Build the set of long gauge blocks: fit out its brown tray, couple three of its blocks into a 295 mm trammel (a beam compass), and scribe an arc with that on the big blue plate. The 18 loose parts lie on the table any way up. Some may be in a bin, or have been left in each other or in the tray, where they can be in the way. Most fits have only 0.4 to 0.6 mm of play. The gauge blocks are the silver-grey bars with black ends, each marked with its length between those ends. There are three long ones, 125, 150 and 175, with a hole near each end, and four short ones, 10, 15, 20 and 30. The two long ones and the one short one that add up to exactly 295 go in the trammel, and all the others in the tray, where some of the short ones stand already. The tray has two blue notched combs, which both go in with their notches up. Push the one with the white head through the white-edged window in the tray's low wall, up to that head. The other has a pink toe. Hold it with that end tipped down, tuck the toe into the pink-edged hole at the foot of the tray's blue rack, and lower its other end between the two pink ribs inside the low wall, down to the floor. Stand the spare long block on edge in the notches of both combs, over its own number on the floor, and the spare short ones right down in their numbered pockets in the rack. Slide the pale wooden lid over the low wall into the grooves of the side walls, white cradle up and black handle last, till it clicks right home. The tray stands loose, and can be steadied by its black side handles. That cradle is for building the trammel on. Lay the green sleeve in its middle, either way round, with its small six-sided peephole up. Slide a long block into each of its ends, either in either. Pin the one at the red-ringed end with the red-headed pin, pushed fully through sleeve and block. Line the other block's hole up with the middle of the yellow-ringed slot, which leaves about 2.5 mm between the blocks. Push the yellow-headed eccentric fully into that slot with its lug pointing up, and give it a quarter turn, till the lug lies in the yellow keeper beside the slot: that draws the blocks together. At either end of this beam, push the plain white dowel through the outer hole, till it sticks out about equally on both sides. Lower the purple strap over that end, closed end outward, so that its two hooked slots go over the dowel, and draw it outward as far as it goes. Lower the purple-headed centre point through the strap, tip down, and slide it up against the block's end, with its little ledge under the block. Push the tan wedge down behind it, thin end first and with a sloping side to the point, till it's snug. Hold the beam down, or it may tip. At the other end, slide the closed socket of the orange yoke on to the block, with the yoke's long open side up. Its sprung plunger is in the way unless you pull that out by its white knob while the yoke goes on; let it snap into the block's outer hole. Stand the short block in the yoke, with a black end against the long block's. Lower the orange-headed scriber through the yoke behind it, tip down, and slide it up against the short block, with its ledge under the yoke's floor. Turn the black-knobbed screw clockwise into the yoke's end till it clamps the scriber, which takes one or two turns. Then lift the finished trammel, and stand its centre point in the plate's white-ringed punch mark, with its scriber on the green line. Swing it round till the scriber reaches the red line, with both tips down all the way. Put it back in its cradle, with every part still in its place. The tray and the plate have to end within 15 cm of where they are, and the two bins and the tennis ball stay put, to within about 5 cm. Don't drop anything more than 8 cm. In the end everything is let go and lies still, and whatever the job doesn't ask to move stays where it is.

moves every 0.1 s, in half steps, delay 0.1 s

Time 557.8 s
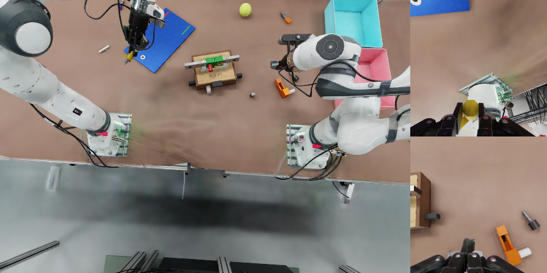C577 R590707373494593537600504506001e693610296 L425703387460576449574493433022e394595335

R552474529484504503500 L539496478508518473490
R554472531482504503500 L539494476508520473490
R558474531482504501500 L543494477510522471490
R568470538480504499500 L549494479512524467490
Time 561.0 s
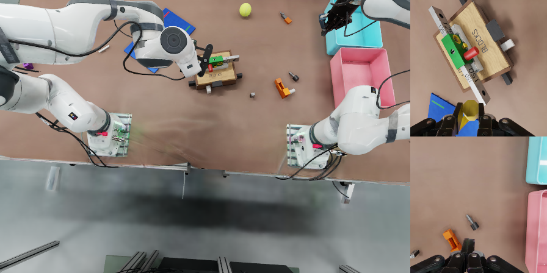C577 R633690402500600500600500495001e697612301 L492701379510589545465546418022e387592309

L580500501538536502490
L586498503538534504490
L592494504540534504490
L596494504540532506490
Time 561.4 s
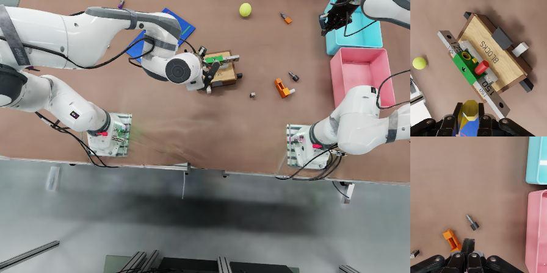C577 R633690402500600500600500495001e697612301 L502702378518577561450561438022e392593311

L594494504543530507490
L594494504543526511490
L596494502543526511490
L594504500541522512490
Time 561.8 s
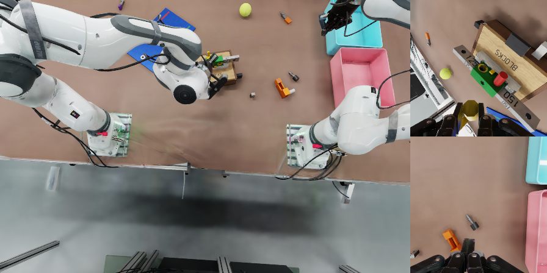C577 R633690402500600500600500495001e697612301 L514701377526562574439570463022e400594318

L590514499539520512490
L572546498531516508490
R498500496 L558572499520512507490
R498500496 L540572502512506503490
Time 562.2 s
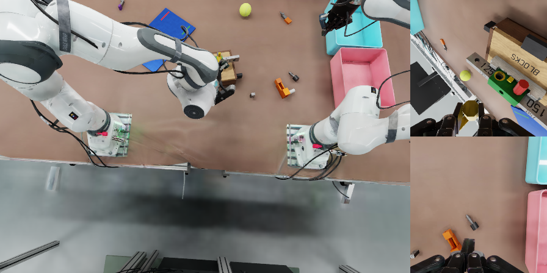C577 R634690402500600500600500495001e697612301 L524704376531548582432571483022e410598327

L526578506506502502490
L521576509
L517570509
L514558507
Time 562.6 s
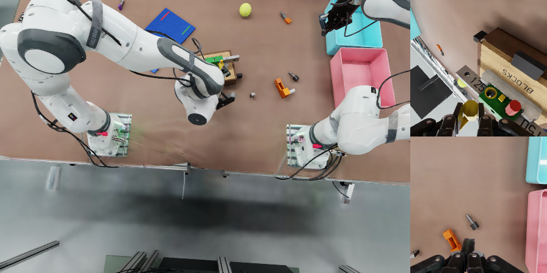C577 R633690402500600499600500495001e697612301 L526716376531547583430570486022e419604334

L512548505
L512538505
L512530505
L512522505
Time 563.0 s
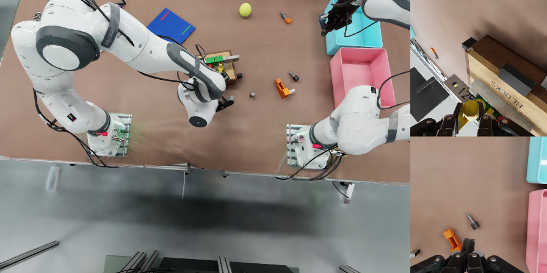C577 R633690401499600500600501495001e697613300 L526725376531547583430570486022e424608338

L512518505
L512516505
L510514505
L510516503
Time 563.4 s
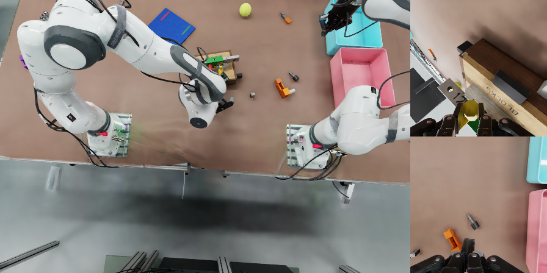C577 R633690401499600500600501495001e697613300 L527729376531547583430570486022e426610340

L510514503
L510508503
L510502505
L510498505
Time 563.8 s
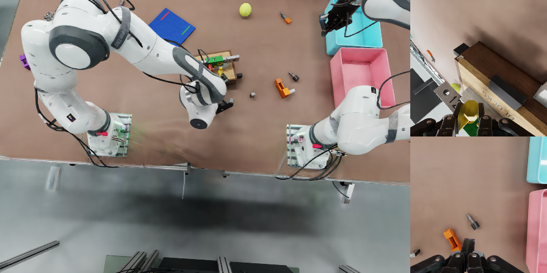C577 R633690401499600500600501495001e697613300 L527731376531547583430570486022e428611341

L510494505
L508496504
L504498502
hold
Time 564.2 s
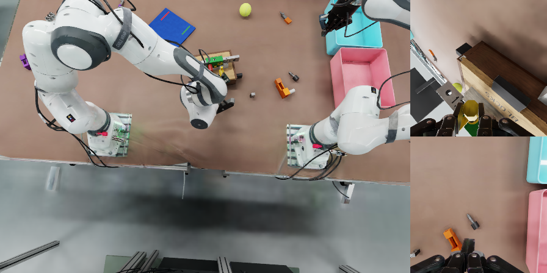C577 R633690401499600500600501495001e697613300 L528731377531546583430571487022e428612340

hold
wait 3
L498500506
L499500512
L497500514
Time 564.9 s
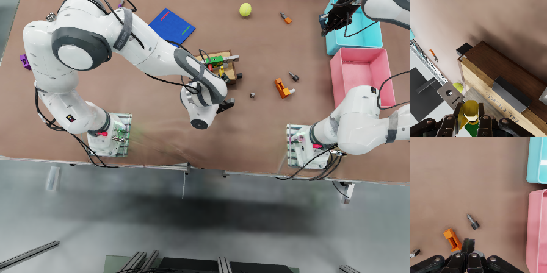C577 R633690401499600500600501495001e697613300 L528731377531545583431571488022e428612340

L497500516
L497500518
L497500516
L497500512
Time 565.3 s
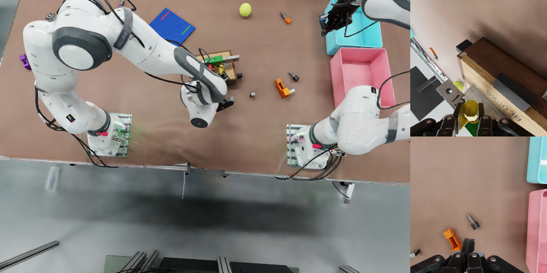C577 R633690401499600500600501495001e697613300 L528730379531544584431571488022e428612341

L498502506
hold
hold
hold
hold
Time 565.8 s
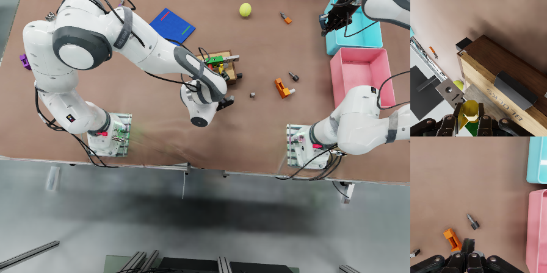C577 R633690401499600500600501495001e697613300 L528731380531544584431571488022e428612341

hold
hold
L498496498
L498496498
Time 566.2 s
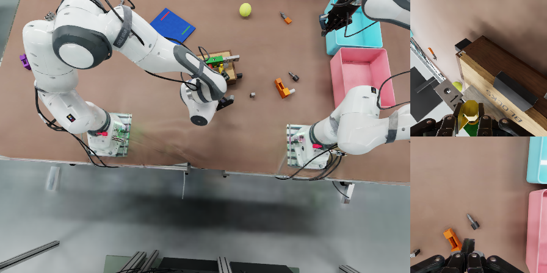C577 R633690401499600500600501495001e697613300 L528731381531546583431571487022e428612342

L498496498
L498496498
L496496502
L496496506
L494498508
L495498510
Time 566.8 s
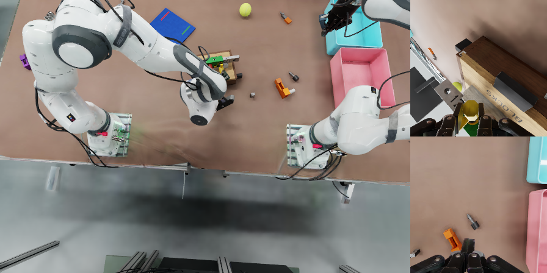C577 R633690401499600500600501495001e697613300 L528731381531546583431571487022e428612342

L495498510
L495498510
L495498510
L495498510
L495498510
L494496508
L494496508
L492496508
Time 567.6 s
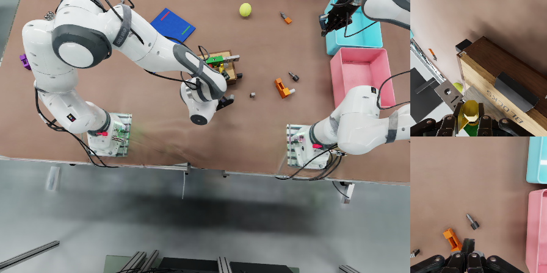C577 R633690401500600500600500495001e697613301 L528731381532546583431571487022e428612342

L494498504
L498500492
L501500486
L501498484
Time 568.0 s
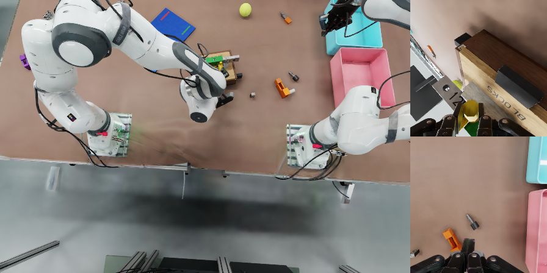C577 R633690401500600500600500495001e697613301 L527731384531546583431571487022e427612343

L501498486
L501498488
L502498494
hold
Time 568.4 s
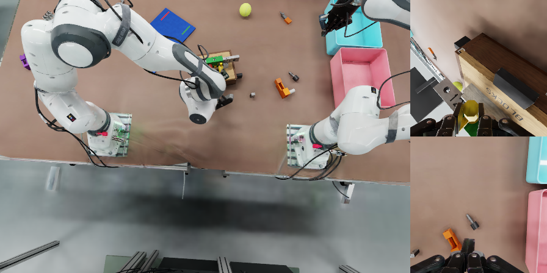C577 R633690401500600500600500495001e697613301 L527731382532546583430571488022e427612342

hold
L498500504
L498500504
L498500504
L498500504
L498500504
hold
L498500504
L498500506
L498500508
L498502508
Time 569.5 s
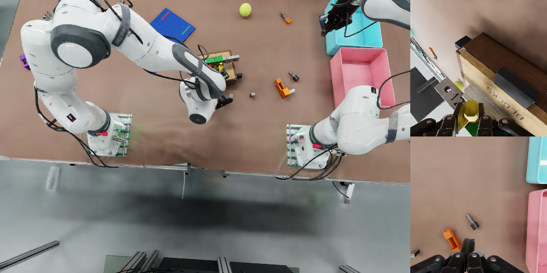C577 R633690401500600500600500495001e697613301 L527731382532545583431571488022e427612342

L498502508
L498502508
L499502510
L499502512
L499502512
L499502512
L499502512
L499502512
L499502512
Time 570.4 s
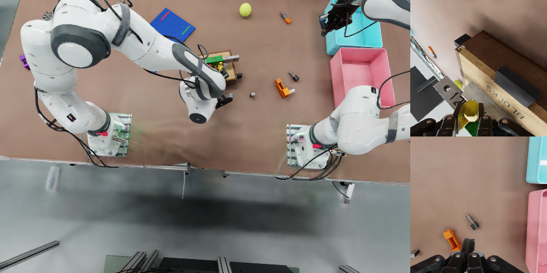C577 R633690401500600500600500495001e697613301 L527731383531545583431571488022e427612342

L500500508
hold
hold
hold
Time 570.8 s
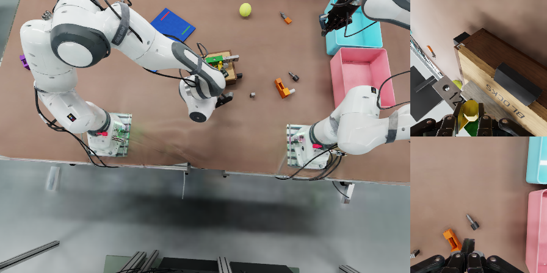C577 R633690401500600500600500495001e697613301 L526731384531546583431571487022e427611342

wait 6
L504500502500502498490
L506500502498504498490
L506500502
L504500502
hold
hold
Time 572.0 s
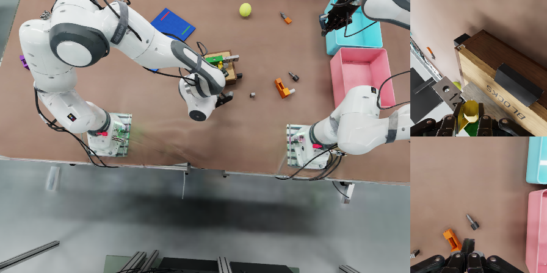C577 R633690401500600500600500495001e697613301 L527731384532547582431571486022e426611342

hold
L504498502
L506498502
L506498502
L506498500
L506498500
L506498500
L506498500
L506498500
L504500500
L504500500
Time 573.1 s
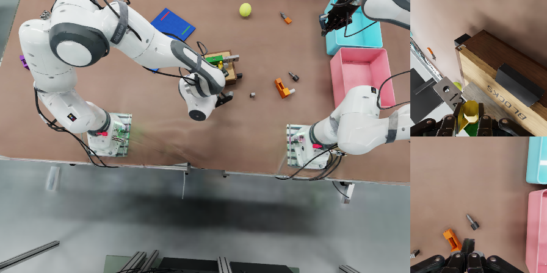C577 R633690401500600500600500495001e697613301 L527731384532547582431571487022e426611342

L504500500
L504500496
L504500496
L504500496
L504500496
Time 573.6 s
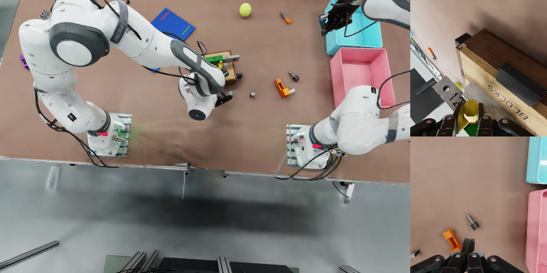C577 R633690401500600500600500495001e697613301 L527731385533547582431571487022e426611343

L504500498
hold
L502500500
L502500502
L500500504
L500500504
L500500506
L498500508
L497500510
L497500514
L495500516
L495500518
L495500518
L495500518
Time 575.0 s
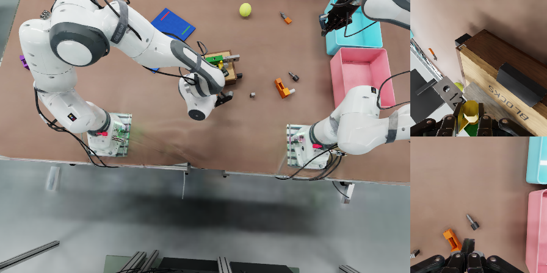C577 R633690401500600500600500495001e697613301 L527731385533546582430571488022e426611343

L495500518
L495500518
L495500518
L495500518
L495500518
L495500518
L495500518
L495500518
L495500518
L495500518
L495500516
L495500516
L495500516
L495500514
L495500514
L495500512
L495500510
L495500510
L494500508
L492500508
L493500510
L493500510
L491500511
L491500511
L491500511
L491500511
L491500511
L491500511
L491500511
L491500511
L491500511
L491500511
L491500511
L491500511
L491500511
L491500511
L491500511
L491500511
L491500511498498504490
L490500509499496510490
L490500509497496514490
L490500509497496518490
L492500508495494520490
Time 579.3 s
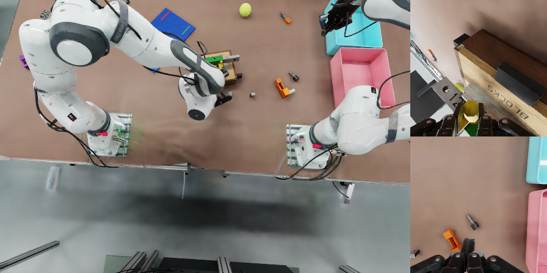C577 R633690401500600500600500495001e697613301 L527731385533547582428569490022e426611343

L492500508493494522490
L494498508493492522490
L494498508493492522490
L494498508493492522490
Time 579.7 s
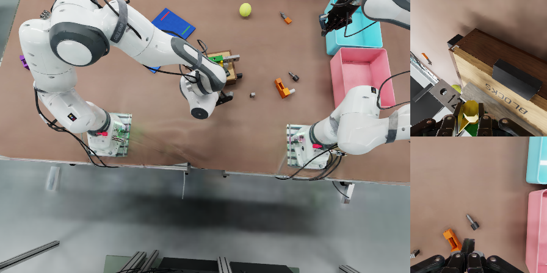C577 R633690401500600500600500495001e697613301 L527731385529550581423562489022e426611343

L494500506493494522490
L494500506493494516490
L496500506495494510490
L496500506494492508490
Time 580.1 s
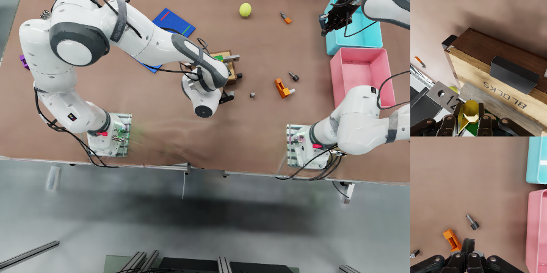C577 R633690401500600500600500495001e697613301 L527731385526553581418556489022e426611343

L496502506496492506490
L496502506496492506490
L496502506496494504490
L496502504
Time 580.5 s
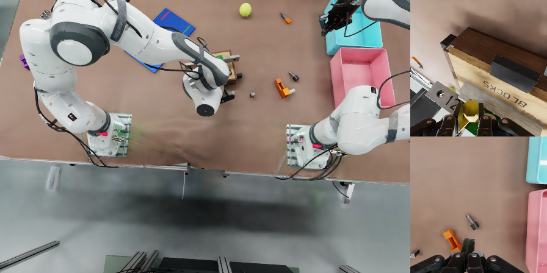C577 R633690401500600500600500495001e697613301 L527730386523555580417554487022e426611343

L496504496
L496504496
L496504496
L496504496
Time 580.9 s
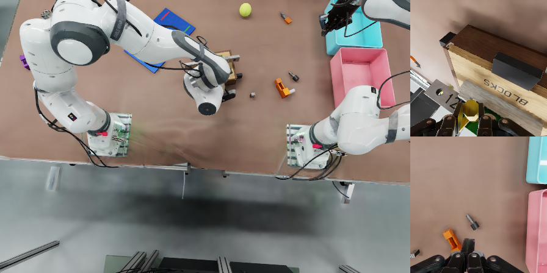C577 R633690401500600500600500495001e697613301 L527730386522555580417554485022e426612343

L496504496
L496504496
L496506496502498492490
L496506498503498482490
L496506498506498472490
L496506500508500465490
L494506500510502463490
L494506500508504463490
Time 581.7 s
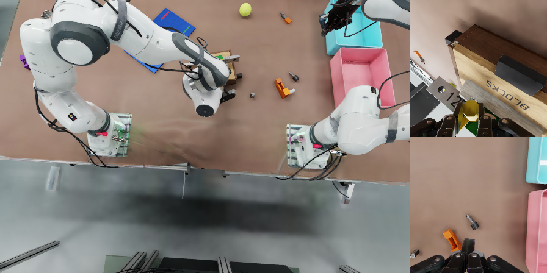C577 R633690401500600500600500495001e697613301 L527730386525552582423562485022e426612344

L494506502508504461490
L494506502508504461490
L494506502504504470490
L496506502503504480490
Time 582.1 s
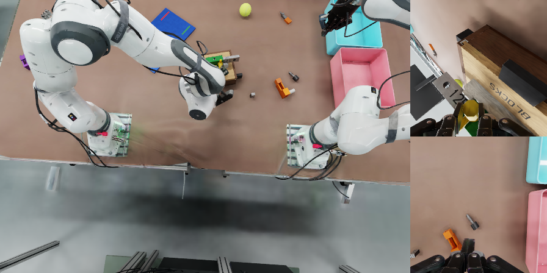C577 R633690401500600500600500495001e697613301 L527730386533544583434574487022e426612344

L496506502501504488490
L496506502502504492490
L496506502502506492490
L496506502502506492490
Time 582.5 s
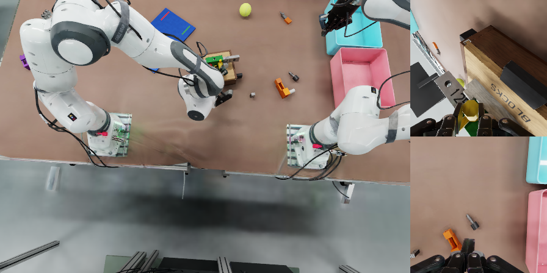C577 R633690401500600500600500495001e697613301 L527730386534543584436576487022e426612344

L496506502502504492490
L496504504500504494490
L496504504500502494490
L496504504500504494490
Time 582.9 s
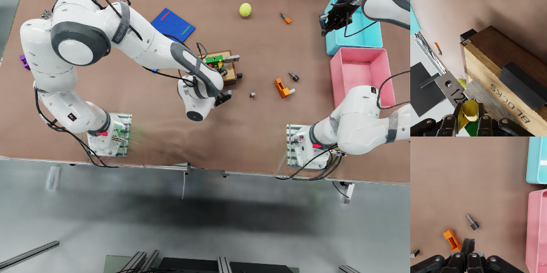C577 R633690401500600500600500495001e697613301 L527730386535542584437577488022e426612343

L496504504500504494490
L496504504500504494490
L496504504500502494490
L496504504500502494522
L496504504500502494522
L496504504500502494522
L500504498500504494513
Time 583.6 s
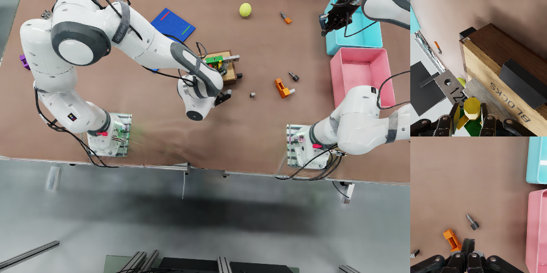C577 R633690401500600500600500495001e697613301 L526730388535541584437577488037e426612344

L503502486498506496500
L503502484
L503500484
L505498486
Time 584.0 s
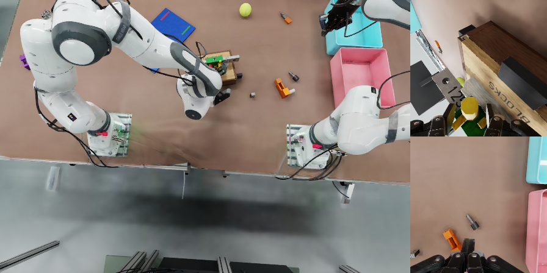C577 R633690401500600500600500495001e697613301 L526731388536541584438578488044e426612344

L503494490
L502494494
L500492498
L498492500
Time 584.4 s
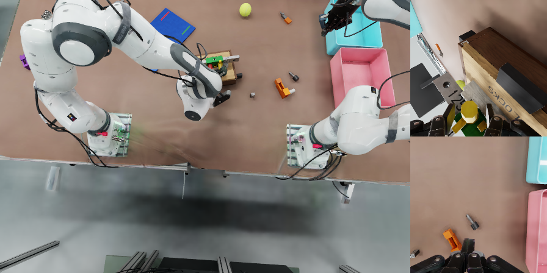C577 R633690401500600500600500495001e697613301 L526732387537542583438578489044e426612343

L496494502
L496496502
L496498502
hold
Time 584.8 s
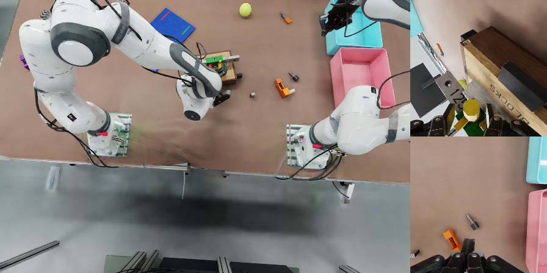C577 R633690401500600500600500495001e697613301 L526731387538541583438578489044e426611343

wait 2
L491492479
L482482459
L472468436
L463454420
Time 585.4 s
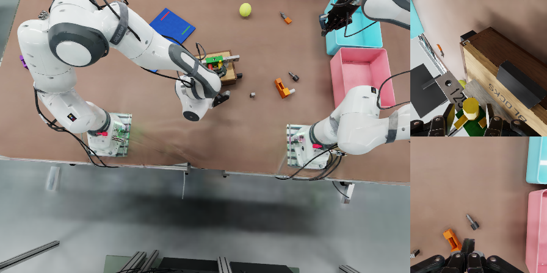C577 R633690401500600500600500495001e697613301 L525730384538541583438578490044e425610342

L464458434
L474440462493496512460
L483426491483498523460
L497430514474500534460
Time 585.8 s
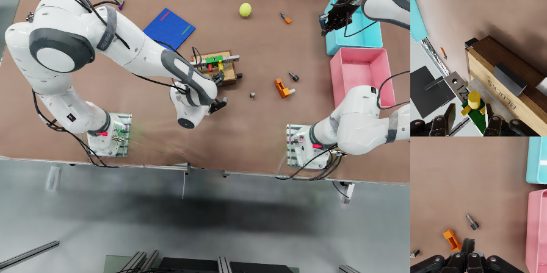C577 R633690401500600500600500495001e697613301 L522725375539544581437577489033e420605335

L508434532468504540477
L518456537464506540493
L526480535462510540500
L530502530460512540500
